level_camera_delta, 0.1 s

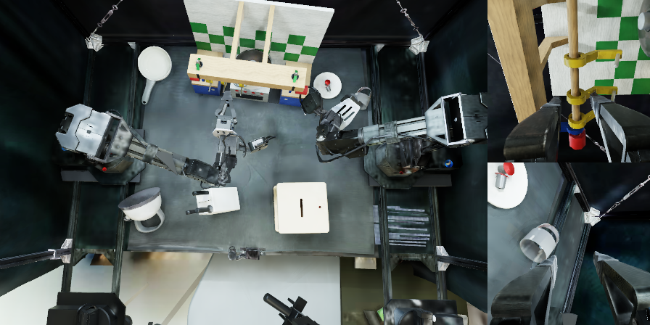R 313 879 348, 46 46 76, 39 -87 30, 35. L -48 756 313, 14 -8 99, 0 100 8, 26. Camera 1029, -1 98 18, 100 1 0

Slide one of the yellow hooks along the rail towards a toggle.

R512514527496525516499 L500497498500501499499
